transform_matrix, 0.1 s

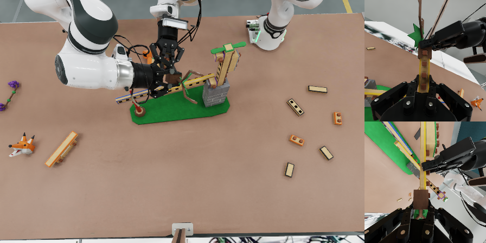R 474 6 400, -26 77 -58, -78 19 60, 36. L 399 -35 341, 90 -8 -43, 11 -91 40, 31. Camera 867 30 1046, -34 -1 -94, 2 100 -2
right matrix: -0.572 -0.778 -0.259 0.474 -0.606 0.189 0.773 0.006 -0.553 0.599 -0.580 0.400; gripper: 0.036
left matrix: 0.416 0.114 0.902 0.399 0.412 -0.908 -0.075 -0.035 0.811 0.403 -0.425 0.341; gripper: 0.031

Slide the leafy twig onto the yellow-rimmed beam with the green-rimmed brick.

right matrix: -0.559 -0.775 -0.296 0.463 -0.610 0.143 0.779 0.004 -0.561 0.616 -0.553 0.386; gripper: 0.000
left matrix: 0.380 0.127 0.916 0.411 0.422 -0.905 -0.050 -0.023 0.823 0.406 -0.398 0.355; gripper: 0.000
